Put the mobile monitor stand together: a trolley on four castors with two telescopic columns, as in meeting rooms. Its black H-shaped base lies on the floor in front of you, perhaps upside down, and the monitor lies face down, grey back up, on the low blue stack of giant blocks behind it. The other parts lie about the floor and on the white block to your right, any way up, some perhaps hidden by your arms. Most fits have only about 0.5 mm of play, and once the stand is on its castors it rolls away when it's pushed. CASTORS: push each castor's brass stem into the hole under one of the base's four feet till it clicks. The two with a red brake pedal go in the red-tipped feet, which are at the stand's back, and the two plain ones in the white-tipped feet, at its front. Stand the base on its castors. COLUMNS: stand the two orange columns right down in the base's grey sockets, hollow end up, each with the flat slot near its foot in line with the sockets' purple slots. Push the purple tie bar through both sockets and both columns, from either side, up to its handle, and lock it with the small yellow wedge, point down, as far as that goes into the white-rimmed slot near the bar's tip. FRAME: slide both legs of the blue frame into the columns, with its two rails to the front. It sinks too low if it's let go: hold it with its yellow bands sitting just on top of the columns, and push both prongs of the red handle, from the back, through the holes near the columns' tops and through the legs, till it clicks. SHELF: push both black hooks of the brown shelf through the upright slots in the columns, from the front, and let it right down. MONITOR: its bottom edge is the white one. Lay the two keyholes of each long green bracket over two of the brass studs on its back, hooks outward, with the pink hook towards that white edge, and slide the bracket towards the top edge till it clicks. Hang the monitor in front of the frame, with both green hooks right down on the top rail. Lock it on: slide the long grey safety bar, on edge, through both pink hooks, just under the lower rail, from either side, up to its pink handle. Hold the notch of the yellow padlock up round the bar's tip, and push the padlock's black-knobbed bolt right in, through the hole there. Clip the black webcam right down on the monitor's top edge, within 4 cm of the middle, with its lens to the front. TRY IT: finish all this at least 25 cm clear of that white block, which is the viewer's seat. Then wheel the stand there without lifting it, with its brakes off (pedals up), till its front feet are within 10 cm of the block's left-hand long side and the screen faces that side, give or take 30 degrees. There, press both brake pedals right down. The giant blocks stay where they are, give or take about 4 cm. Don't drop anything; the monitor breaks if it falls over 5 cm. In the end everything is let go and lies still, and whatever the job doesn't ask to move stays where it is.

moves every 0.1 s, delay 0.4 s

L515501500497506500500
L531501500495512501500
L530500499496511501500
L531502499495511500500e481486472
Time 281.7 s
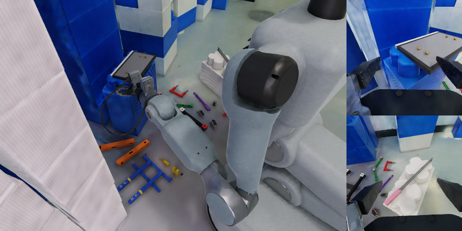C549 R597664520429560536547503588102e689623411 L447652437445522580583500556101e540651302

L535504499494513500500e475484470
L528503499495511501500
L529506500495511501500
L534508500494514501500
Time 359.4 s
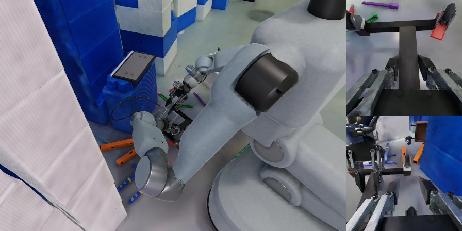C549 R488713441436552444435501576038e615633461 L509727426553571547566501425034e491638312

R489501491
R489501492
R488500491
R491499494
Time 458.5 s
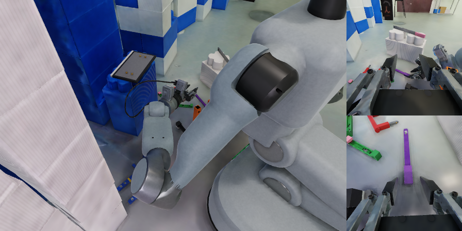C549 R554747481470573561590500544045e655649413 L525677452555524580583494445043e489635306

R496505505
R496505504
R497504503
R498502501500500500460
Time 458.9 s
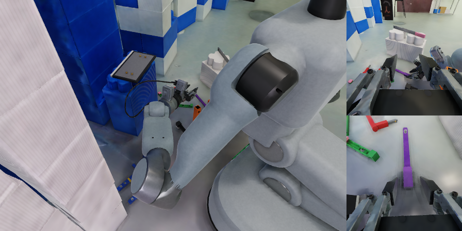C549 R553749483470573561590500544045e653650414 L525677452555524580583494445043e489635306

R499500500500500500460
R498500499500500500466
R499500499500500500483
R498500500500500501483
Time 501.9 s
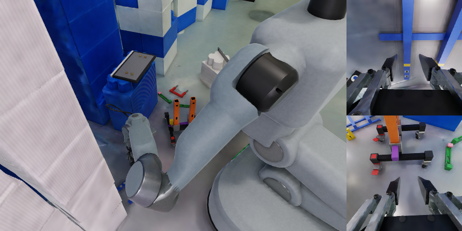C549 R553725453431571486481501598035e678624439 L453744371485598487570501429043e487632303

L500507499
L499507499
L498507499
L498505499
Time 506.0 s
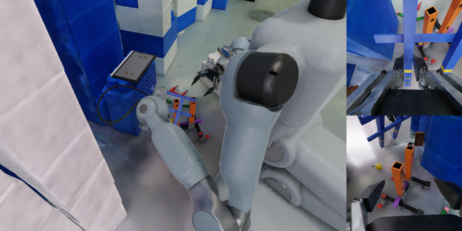C549 R528686450429551451442497581094e662627452 L484679411498574567597519482016e533643288

L513476519513493496490
L512482514510495497490
L512483514510494498490e520494496
L516478520514493497490e524491494
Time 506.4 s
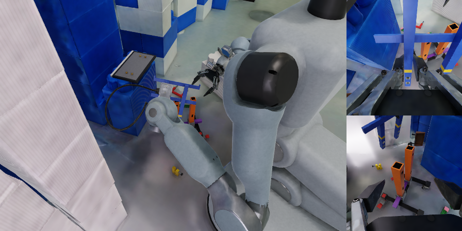C549 R528686450429551451442497581094e662627452 L488671418495563577598516493016e546646292

L516485514510496497490
L514488514509496497490
L513484517511494497490e515493495
L515486516510495496490e506492489
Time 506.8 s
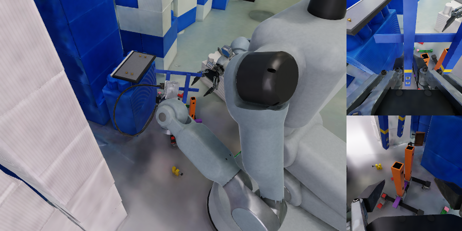C549 R528686450429551451442497581094e662627452 L494662426489548587599512505016e557646294

L514493512508497498490
L511495512508497498490
L510497510507497497490e500495492
L507497507505498498490e488496486
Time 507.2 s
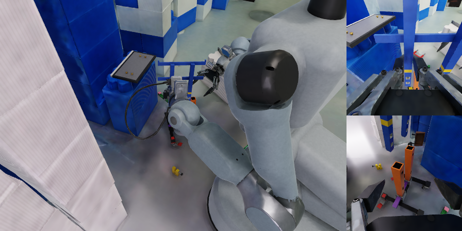C549 R528686450429551451442497581094e662627452 L498657432485537592599506514016e565643293

L506503504
L503506502501500500490
L501507501e482497487
L501507501501499500490e476497483
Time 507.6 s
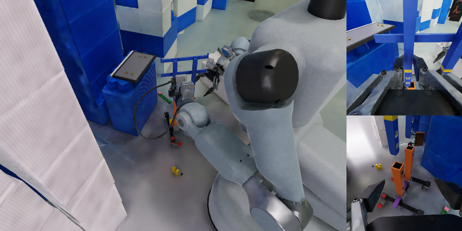C549 R528686450429551451442497581094e662627452 L502655436482528594598501519016e566641291

L503507502
L503504502
Le486498493
L499498501e486498493
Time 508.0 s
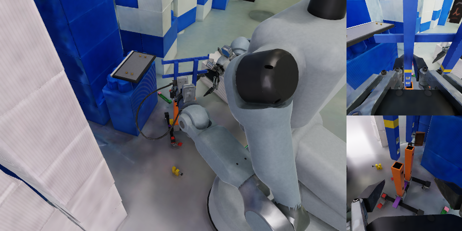C549 R528686450429551451442497581094e662627452 L502658436481527594598501520016e561641287

L500498501
L500498501
L500498500
L500497500
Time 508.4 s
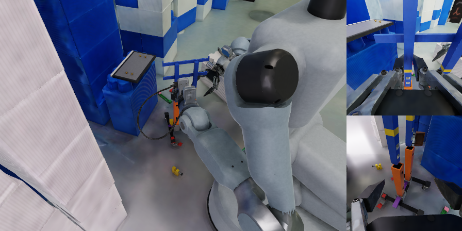C549 R528686450429551451442497581094e662627452 L503660437481527594598501520016e557640284

L499497500
L499497500
L499498500
L499498500
L499497500
L499498500
L499498500
L499498500
L499498500
L499498500
L499498500
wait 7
L501501502501500500490
L501502504
L501504503e489500497
L501502501e490499496
L502502500
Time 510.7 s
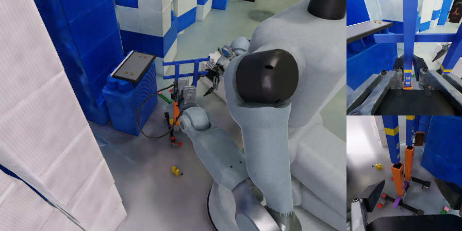C549 R528686450429551451442497581094e662627452 L503659437481526595598501519016e555640284

L502501501
L502501501
L502501501
L502502500
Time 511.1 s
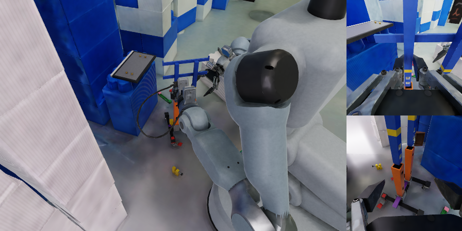C549 R528686450429551451442497581094e662627452 L503659438481526595598501520016e553640283

L501502500
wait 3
L501503500
L501504500
L501504500
L500503500e485498494
L500503500e482497493
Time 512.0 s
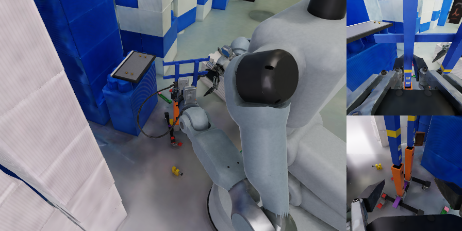C549 R528686450429551451442497581094e662627452 L503660438481526595598501519016e553640283

L502503501
L502502501
L501502500
L500505500e492499497
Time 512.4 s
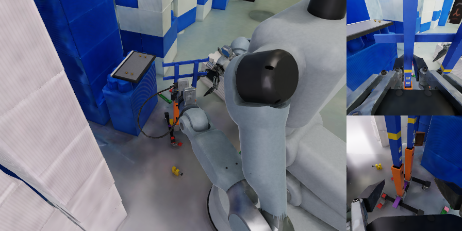C549 R528686450429551451442497581094e662627452 L503661438481526595598501520016e551640282

L500507500e490498496
L501506500
L501505500
L500506500
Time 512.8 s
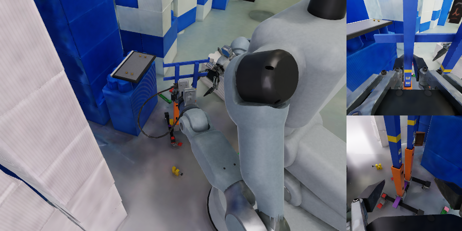C549 R528686450429551451442497581094e662627452 L503662438481526595598501520016e548639281

L500507500
L500507500
L500508500
L500507500e494499498
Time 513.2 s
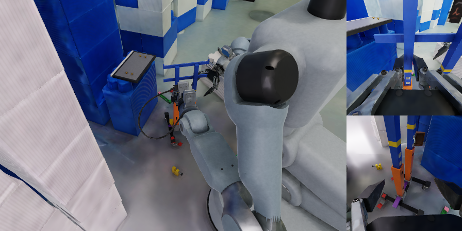C549 R528686450429551451442497581094e662627452 L503664438481526595598501519016e546639281

L501507500e494499498
L501507500
L501507500
L500507500
